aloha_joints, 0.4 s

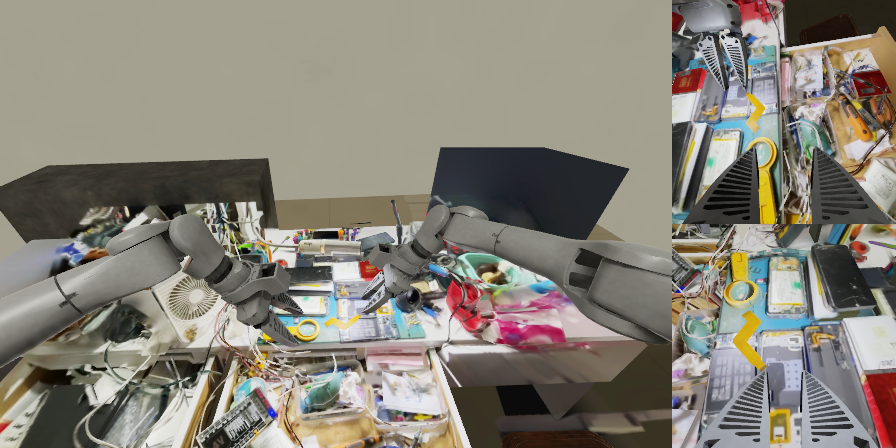R joints 11 -33 -77 -61 18 -17 61, 599 -59 29, 4 51 -86, 100 -4 3, 43. L joints 25 64 35 -122 -8 37 -65, 460 128 109, 13 -48 -87, -99 0 -15, 70. Base. Camera 50 25 666, 84 1 -54, 0 -100 -1
[0.433, 1.121, 0.610, -2.124, -0.137, 0.640, -1.141, 0.59, 0.199, -0.572, -1.336, -1.066, 0.321, -0.291, 1.058, 0.35, 0.000, 0.000, 0.000]

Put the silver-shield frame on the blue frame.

[0.433, 1.121, 0.610, -2.124, -0.137, 0.640, -1.141, 0.58, 0.224, -0.568, -1.399, -1.046, 0.374, -0.266, 1.033, 0.36, 0.000, 0.000, 0.000]
